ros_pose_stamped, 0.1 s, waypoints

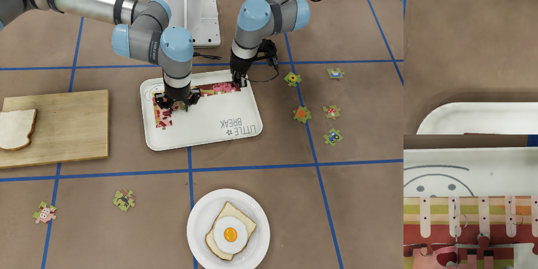R 395 -38 20, 0 0 -100, -10 99 0, 50. L 303 163 17, 0 0 -100, 99 11 0, 0. Camera 852 -40 828, -41 8 -91, 8 100 5
right_pose: {position: {x: 0.3947, y: -0.0380, z: 0.0203}, orientation: {x: 0.053, y: -0.999, z: 0.002, w: 0.001}}
right_gripper: {position: 0.0496}
left_pose: {position: {x: 0.3027, y: 0.1631, z: 0.0172}, orientation: {x: 0.666, y: 0.746, z: -0.001, w: 0.000}}
left_gripper: {position: 0.0000}

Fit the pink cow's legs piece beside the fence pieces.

right_pose: {position: {x: 0.3946, y: -0.0380, z: 0.0178}, orientation: {x: 0.050, y: -0.999, z: 0.003, w: 0.002}}
right_gripper: {position: 0.0394}
left_pose: {position: {x: 0.3030, y: 0.1654, z: 0.0163}, orientation: {x: 0.669, y: 0.743, z: -0.001, w: 0.000}}
